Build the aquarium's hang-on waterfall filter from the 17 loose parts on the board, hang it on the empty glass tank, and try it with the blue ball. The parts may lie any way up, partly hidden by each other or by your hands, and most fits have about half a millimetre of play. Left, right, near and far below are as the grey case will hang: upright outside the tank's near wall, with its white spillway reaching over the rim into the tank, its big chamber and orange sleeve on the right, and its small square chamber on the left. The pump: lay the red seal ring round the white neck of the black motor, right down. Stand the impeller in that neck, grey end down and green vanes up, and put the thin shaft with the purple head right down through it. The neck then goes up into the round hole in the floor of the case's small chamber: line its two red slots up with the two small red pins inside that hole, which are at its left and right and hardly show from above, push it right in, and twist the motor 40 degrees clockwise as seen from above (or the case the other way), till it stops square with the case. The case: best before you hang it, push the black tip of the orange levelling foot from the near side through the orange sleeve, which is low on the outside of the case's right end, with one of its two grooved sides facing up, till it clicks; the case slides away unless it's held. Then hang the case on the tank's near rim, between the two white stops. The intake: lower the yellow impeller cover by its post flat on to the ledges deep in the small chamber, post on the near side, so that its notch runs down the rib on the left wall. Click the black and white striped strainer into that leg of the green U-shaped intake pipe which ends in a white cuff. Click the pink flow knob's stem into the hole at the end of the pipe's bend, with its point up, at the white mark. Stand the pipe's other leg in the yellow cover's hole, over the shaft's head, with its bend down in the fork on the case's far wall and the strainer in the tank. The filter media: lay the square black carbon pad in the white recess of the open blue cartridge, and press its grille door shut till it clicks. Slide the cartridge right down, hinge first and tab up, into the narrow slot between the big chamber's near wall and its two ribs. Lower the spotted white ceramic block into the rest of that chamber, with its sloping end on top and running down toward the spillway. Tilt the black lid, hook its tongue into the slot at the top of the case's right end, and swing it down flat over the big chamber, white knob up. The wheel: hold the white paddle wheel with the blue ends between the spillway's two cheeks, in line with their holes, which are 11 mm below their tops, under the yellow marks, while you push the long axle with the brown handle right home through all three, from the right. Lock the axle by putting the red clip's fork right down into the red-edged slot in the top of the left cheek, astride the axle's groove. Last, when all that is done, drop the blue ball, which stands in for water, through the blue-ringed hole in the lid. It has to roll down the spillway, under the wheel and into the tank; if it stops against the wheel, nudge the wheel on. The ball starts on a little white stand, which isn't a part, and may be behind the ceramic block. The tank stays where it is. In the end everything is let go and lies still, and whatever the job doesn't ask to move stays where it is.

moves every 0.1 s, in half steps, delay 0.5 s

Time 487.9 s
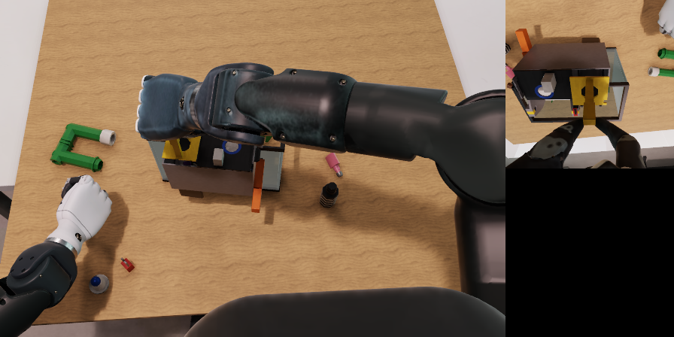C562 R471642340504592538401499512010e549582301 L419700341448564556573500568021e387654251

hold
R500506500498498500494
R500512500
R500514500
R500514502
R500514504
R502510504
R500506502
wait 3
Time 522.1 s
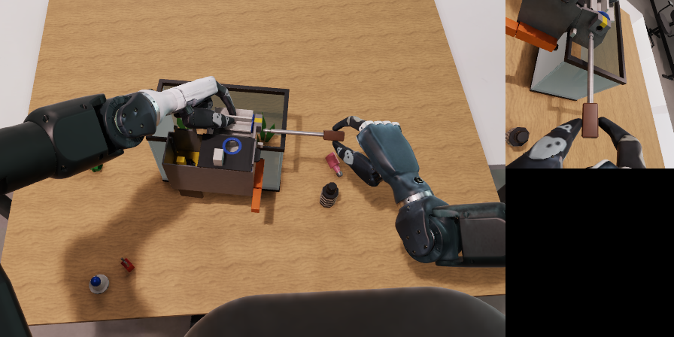C562 R533666353439562550505440580015e609625297 L491661359564577493513498599002e424596294

R495466514490500503490
R499476510
R500490504
R502498502
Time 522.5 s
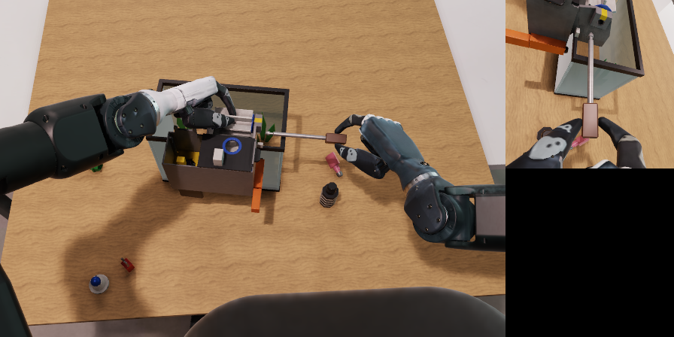C562 R534668352438572532508465593015e610616296 L491661359564577493513498599002e424596294

hold
hold
hold
hold
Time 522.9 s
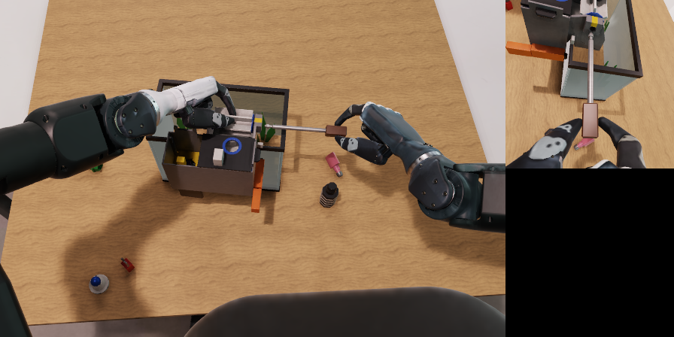C562 R534664354437573526508473596015e608608296 L491661359564577493513498599002e424596294

hold
hold
Re486472503
Re469448508
R492486504e467448508
R480470505506496500490
R484480503
R492494500
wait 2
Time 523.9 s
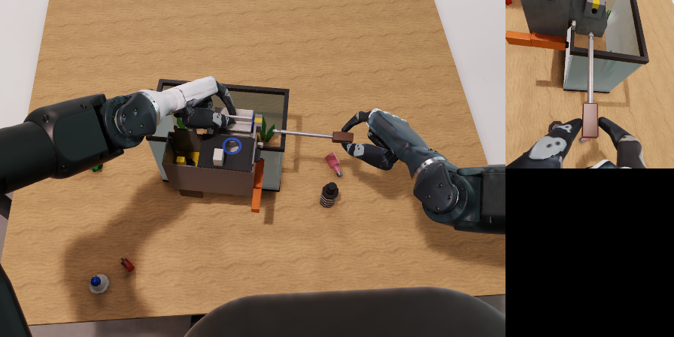C562 R537667353438574526510475596015e606605297 L491661359564577493513498599002e424596294

hold
hold
hold
hold
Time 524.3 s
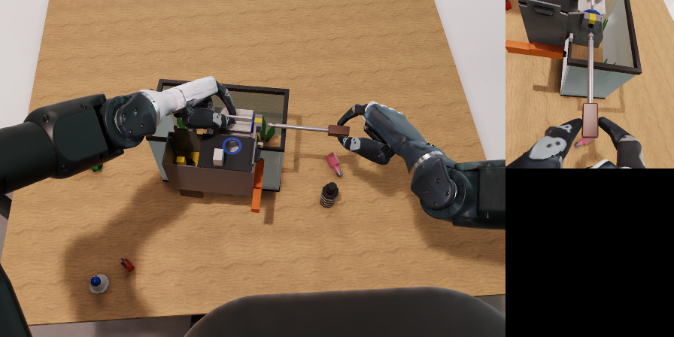C562 R535664354438574526509473596015e604601297 L491661359564577493513498599002e424596294

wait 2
R498500500
R494498500
R494500500500498502490
R492500500
R496502500e484486505
Re486484505
R494494502
R494490502
R498496502
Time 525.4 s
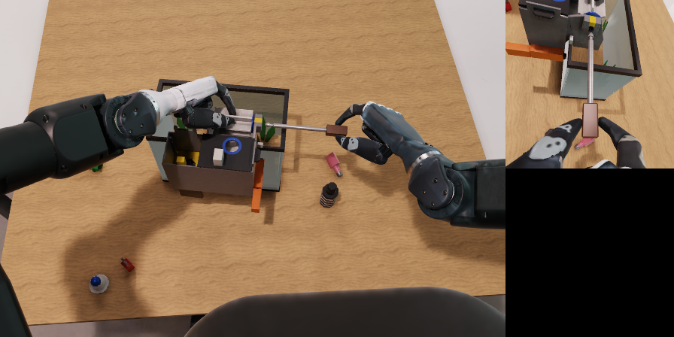C562 R534663354437573526509473596015e603601298 L491661359564577493513498599002e424596294

R498496502
hold
hold
hold
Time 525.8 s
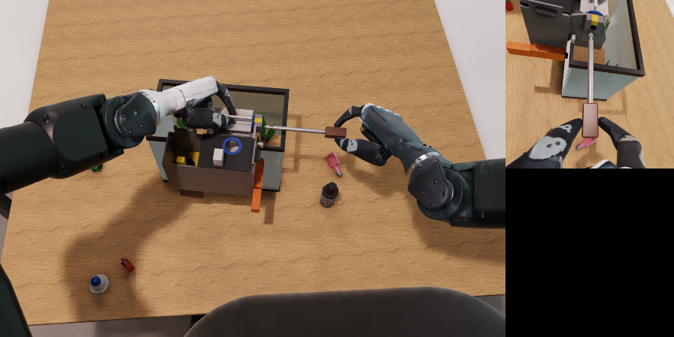C562 R534664354437574526508474596015e601599298 L491661359564577493513498599002e424596294

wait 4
R498500498
R496498498
R492498498
R492498500
R492500500e482488507
R492500502e480486507
R488498501
R484494501
R482496501
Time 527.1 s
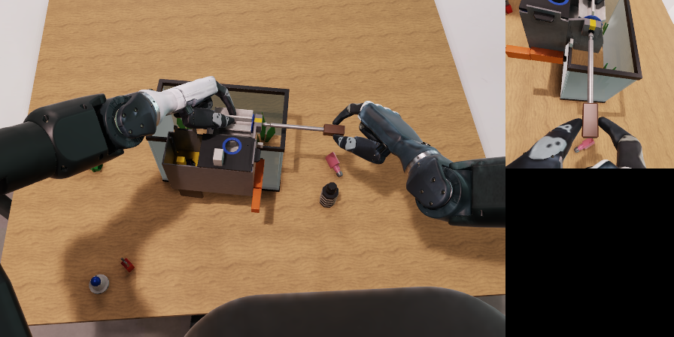C562 R533663354437573526509473596015e601599298 L491661359564577493513498599002e424596294

R500500500500500500490
R500500500
hold
hold
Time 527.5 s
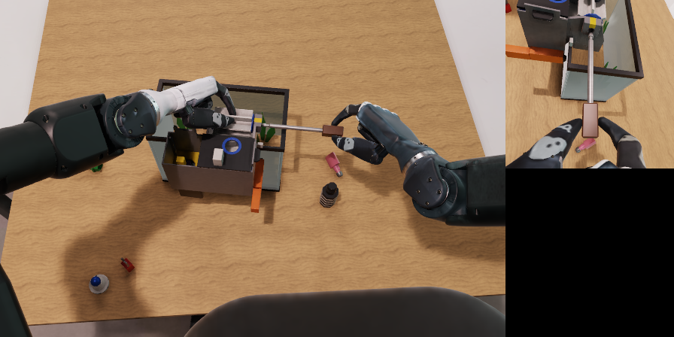C562 R532664354438574526510474596015e599597299 L491661359564577493513498599002e424596294

R498496498
R500494496500498502490
R498494496
R496494496502496502490
R496494496
R496496496
R496498496e492490502
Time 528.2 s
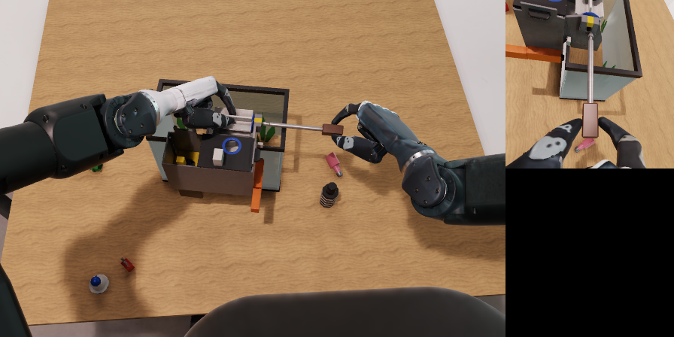C562 R532664355438574526510474596015e598597299 L491661359564577493513498599002e424596294

R494496496e490488501
R494496496
R494496496
R496498498
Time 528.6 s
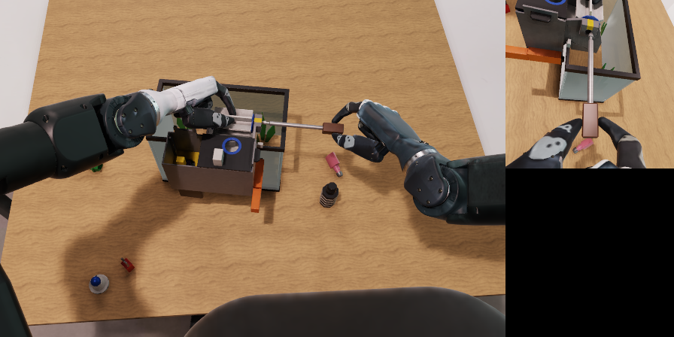C562 R532663355437573527509473596015e599597299 L491661359564577493513498599002e424596294

hold
hold
hold
R496498500
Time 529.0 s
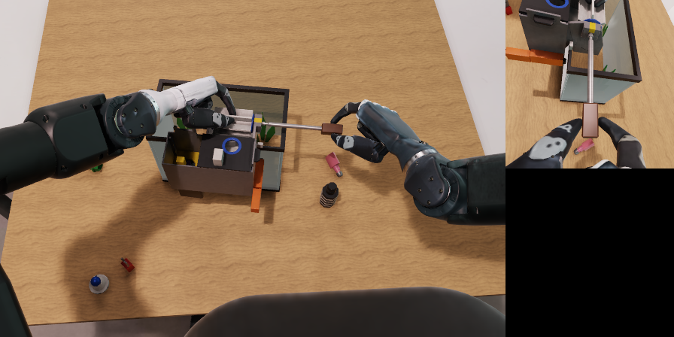C562 R532663354437573526509473596015e598596299 L491661359564577493513498599002e424596294

R494500502500500502490
R492500502
R490502501
R488502499
R488502499
R488500501
R488500501
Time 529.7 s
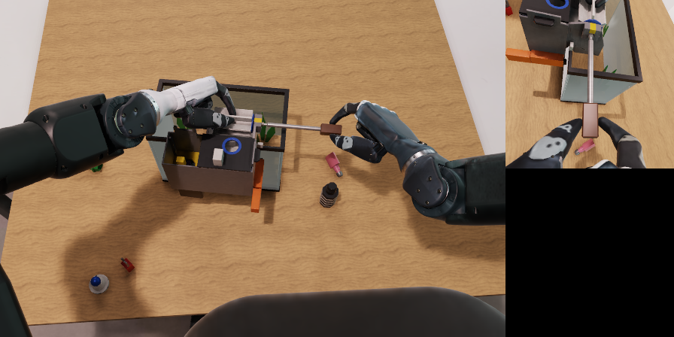C562 R531663354437573526509474596015e597596299 L491661359564577493513498599002e424596294

R488500499
R488500499
R484498501
R480498501
